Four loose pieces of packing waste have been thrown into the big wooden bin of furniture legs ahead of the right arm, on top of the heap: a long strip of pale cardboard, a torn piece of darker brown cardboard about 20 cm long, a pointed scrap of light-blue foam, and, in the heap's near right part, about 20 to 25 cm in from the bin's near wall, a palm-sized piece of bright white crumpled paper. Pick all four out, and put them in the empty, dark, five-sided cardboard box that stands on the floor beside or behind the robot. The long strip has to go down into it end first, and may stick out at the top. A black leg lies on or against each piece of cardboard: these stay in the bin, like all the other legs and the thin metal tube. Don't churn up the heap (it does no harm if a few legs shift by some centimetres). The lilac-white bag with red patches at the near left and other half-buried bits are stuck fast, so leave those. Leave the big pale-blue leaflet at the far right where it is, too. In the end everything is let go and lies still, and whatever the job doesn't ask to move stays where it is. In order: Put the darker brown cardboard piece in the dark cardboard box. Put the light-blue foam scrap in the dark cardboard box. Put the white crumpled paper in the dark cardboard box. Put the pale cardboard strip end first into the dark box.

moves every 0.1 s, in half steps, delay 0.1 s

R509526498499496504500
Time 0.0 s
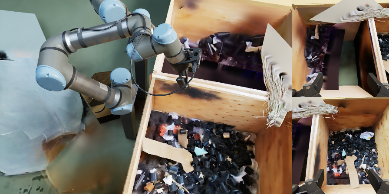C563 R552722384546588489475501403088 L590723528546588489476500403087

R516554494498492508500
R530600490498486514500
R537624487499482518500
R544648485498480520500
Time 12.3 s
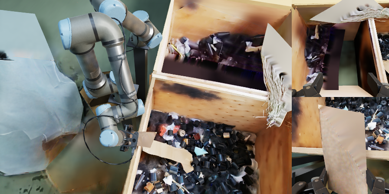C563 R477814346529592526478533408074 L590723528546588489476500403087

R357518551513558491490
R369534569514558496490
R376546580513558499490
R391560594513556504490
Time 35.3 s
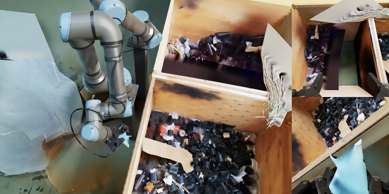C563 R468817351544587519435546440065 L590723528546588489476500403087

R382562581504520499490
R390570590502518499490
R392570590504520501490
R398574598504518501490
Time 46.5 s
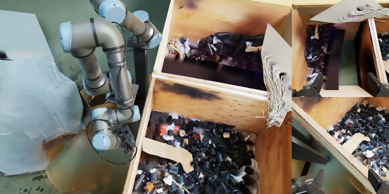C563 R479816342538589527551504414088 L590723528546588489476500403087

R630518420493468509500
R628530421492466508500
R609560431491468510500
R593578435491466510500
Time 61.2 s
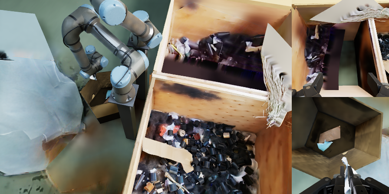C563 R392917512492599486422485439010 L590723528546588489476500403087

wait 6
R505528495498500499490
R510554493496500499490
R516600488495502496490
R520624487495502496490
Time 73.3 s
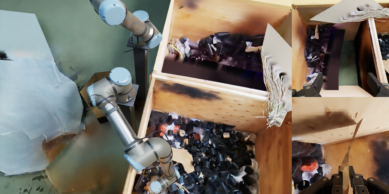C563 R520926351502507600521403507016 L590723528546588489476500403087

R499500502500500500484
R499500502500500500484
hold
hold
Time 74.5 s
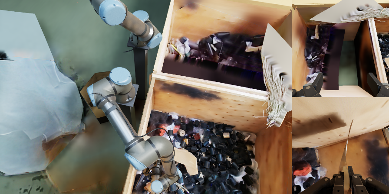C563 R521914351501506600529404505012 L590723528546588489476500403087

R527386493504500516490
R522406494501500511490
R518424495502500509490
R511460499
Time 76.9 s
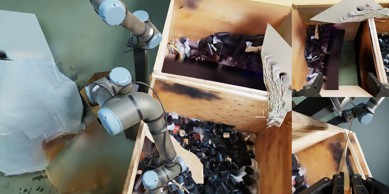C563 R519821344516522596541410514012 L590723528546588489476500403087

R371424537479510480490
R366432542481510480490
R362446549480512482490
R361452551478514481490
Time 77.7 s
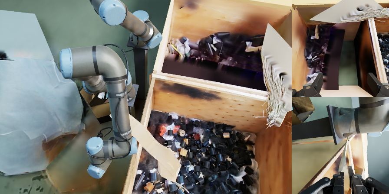C563 R470799361538540584524409533012 L590723528546588489476500403087

R371476582484520491490
R373482589485522494490
R376488594490524499490
R378490597489526501490
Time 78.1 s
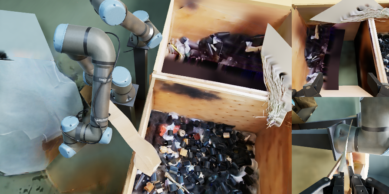C563 R450796373549545575524411538012 L590723528546588489476500403087

R381490600496530507490
R384490605498532508490
R392494605509538513490
R397498602517540515490
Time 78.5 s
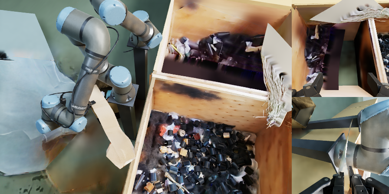C563 R425794394561549562535413535012 L590723528546588489476500403087

R417512591530540521490
R429520582536536520490
R454534576542532520490
R464538575545530517490
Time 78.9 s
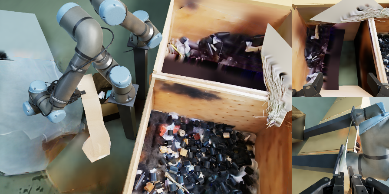C563 R410796410570547554551414509012 L590723528546588489476500403087

R485548575548526513490
R496550576549524512490
R508556577551522512490
R513556578551522512490
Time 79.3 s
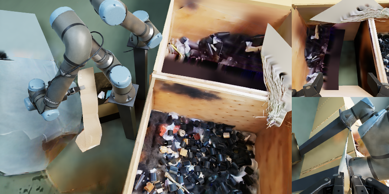C563 R407803422574538555557420479012 L590723528546588489476500403087

R519558580551522510490
R524560579551522510490
R528560578554522509490
R532562578554520509490
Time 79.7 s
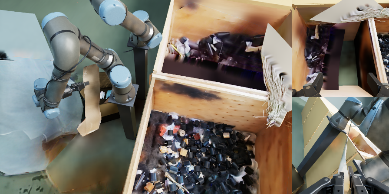C563 R411815438581525554556439444012 L590723528546588489476500403087

R537562577552520508490
R539564575552520508490
R540568571552522508490
R539572569550520508490
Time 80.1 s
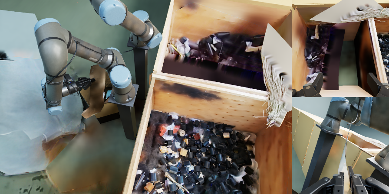C563 R417826451586512549550465421012 L590723528546588489476500403087

R534576557543518508490
R530576548538516506490
R520566533526512503490
R514554523518508501490
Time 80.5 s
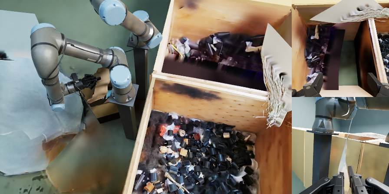C563 R423839461591503541541490409012 L590723528546588489476500403087

R506528510508502500490
R503512505
hold
hold
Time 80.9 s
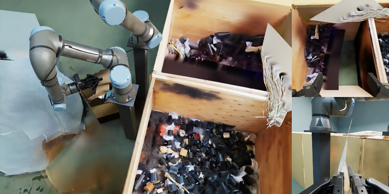C563 R425845463592501539539495408012 L590723528546588489476500403087

hold
R502526507504504499490
R507552512509506498490
R508598515515510498490
R508624515518510497490
R505648512516510496490
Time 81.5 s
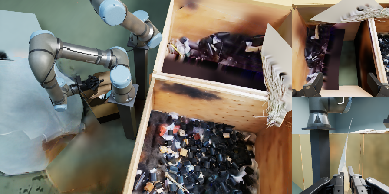C563 R425853465593499536536499407012 L590723528546588489476500403087

R502654509514508496490
R496654501511508499490
R490654497508508500490
R490642493506506500490
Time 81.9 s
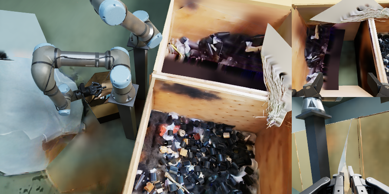C563 R425880467595494531531507405012 L590723528546588489476500403087

R488634492504504499490
R491616489
R491608489501504502490
R493590488
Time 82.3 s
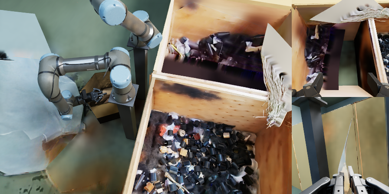C563 R423907465596494527528510405012 L590723528546588489476500403087

R493580490
R496564491
R496556491
R500538494
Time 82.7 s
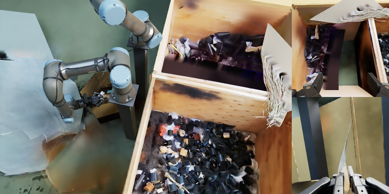C563 R421921463596494526527511404012 L590723528546588489476500403087

R500528494500502500490
R501512498
R501506498
hold
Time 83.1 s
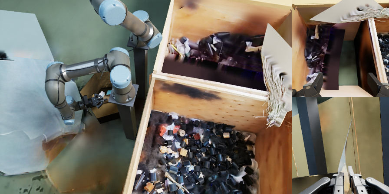C563 R421926462597495526526511404012 L590723528546588489476500403087

hold
hold
R502500501500500500540
R500500500500500500540
R500500500500500500540
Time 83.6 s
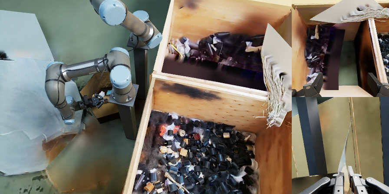C563 R421926462597495525526511404018 L590723528546588489476500403087

R500500500500500500533
R500500500500500500521
R500500500500500500509
R477498494
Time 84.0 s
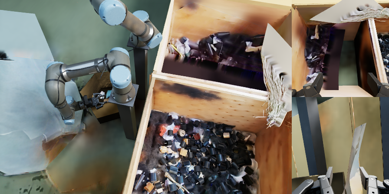C563 R421926462597495525526511404057 L590723528546588489476500403087

R452496487
R434490484498498508500
R436486484496496515500
R441476490491492533500
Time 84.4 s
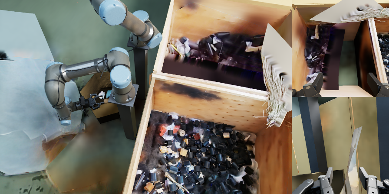C563 R413925460597497526526511404057 L590723528546588489476500403087

R442468492489490547500
R445462495486488556500
R443462495486488558500
R454462500485486554500
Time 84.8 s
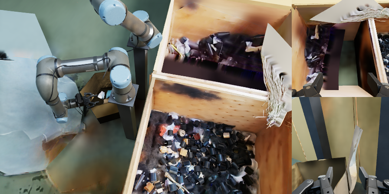C563 R403919459592526531528512405057 L590723528546588489476500403087

R465460505485488552500
R475462510487488548500
R475462510488488551500
R475462510488488549500
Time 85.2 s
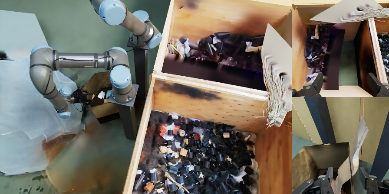C563 R397913460575557533532513406057 L590723528546588489476500403087

R475462510488490549500
R475464510487490546500
R476464510487490546500
R477466508489490540500
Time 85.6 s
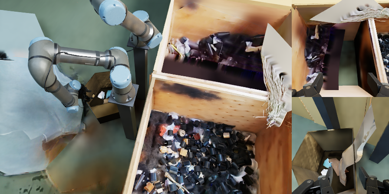C563 R394907461555577533533516407057 L590723528546588489476500403087

R479468507492492537500
R484476506494494528500
R488482505496494522500
R493490502497498510500
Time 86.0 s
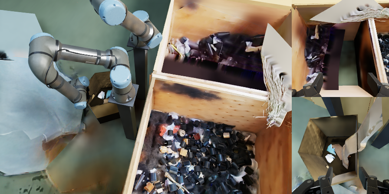C563 R390901463533590530534518408057 L590723528546588489476500403087

R498494501
hold
hold
hold
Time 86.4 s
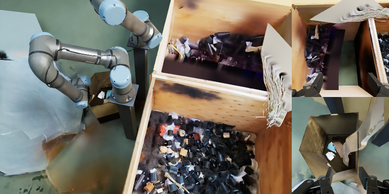C563 R390901463530591529534519408057 L590723528546588489476500403087

hold
hold
hold
hold
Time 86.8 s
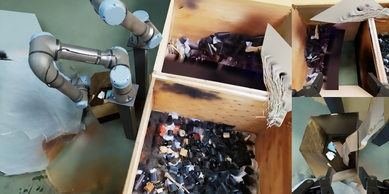C563 R390900463530591529534519408057 L590723528546588489476500403087

hold
hold
hold
hold
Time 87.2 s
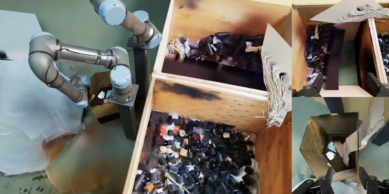C563 R390900463530591529534519408057 L590723528546588489476500403087

hold
hold
hold
hold
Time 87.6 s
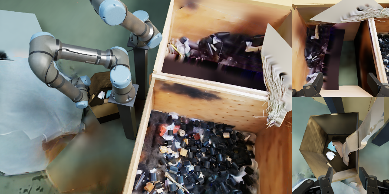C563 R390900463530591529534519408057 L590723528546588489476500403087

done
